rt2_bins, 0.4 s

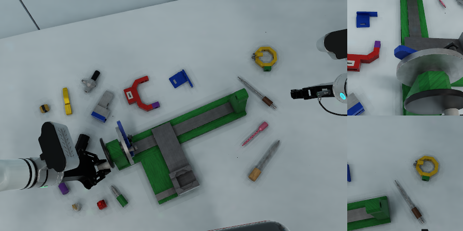R 329 -315 184, 33 9 -94, -3 -99 -10, 62. L 304 165 75, 2 -58 -82, -98 -16 9, 17. Camera 112 49 1063, 26 -7 -96, -26 -97 0

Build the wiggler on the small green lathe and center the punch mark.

0 128 128 128 128 128 128 0 132 129 123 128 128 128 255
